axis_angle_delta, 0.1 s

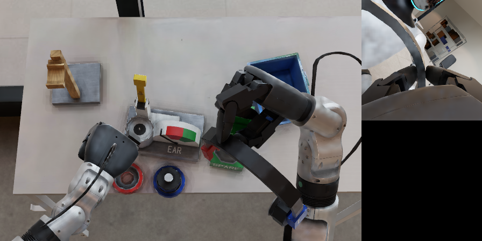R 242 -57 384, -72 69 -9, 38 50 78, 9, tips -23 79 126, -23 96 123, -56 47 56. L 311 125 83, 23 22 -95, 70 -71 0, 42, tips 13 52 126, 11 101 132, 44 34 51. Camera 39 1 1029, 34 -1 -94, -3 -100 0

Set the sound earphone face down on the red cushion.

right position: 0.0 0.0 0.0; rotation: -0.37 -0.86 0.35 0.2; gripper: 0.0; thumb: 0.0 0.0 0.0; index: 0.0 0.0 0.0
left position: -1.2 -1.4 -1.3; rotation: 0.03 0.00 1.00 3.5; gripper: 2.4; index: 0.0 0.0 0.0
